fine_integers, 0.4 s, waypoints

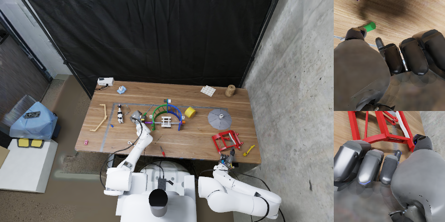R 330 -482 80, 98 -20 0, 0 -1 100, 36, tips -75 -140 230, -71 -185 231, -31 -138 134, -12 -143 127, 7 -146 125. L 627 224 33, 41 -24 -88, 50 87 0, 25, tips -51 153 219, -52 188 220, -18 147 127, 0 153 117, 17 159 112. Camera -125 -11 1378, 51 2 -86, 5 -100 1
32993,-48174,8020,13023,10617,10638,3615,-7455,-14000,23040,-7094,-18532,23102,-3055,-13762,13437,-1220,-14263,12704,660,-14604,12542,62730,22395,3325,6852,25755,-1749,2455,-5135,15341,21898,-5152,18816,22015,-1784,14702,12661,-42,15295,11714,1721,15892,11206

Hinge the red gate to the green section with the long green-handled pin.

32988,-48171,8030,13028,10609,10639,3909,-7455,-14002,23040,-7077,-18481,23094,-3055,-13763,13436,-1221,-14266,12702,656,-14623,12526,63832,21884,993,6900,25758,-1763,2331,-5135,15341,21898,-5152,18816,22015,-1784,14702,12661,-37,15287,11726,1721,15893,11206
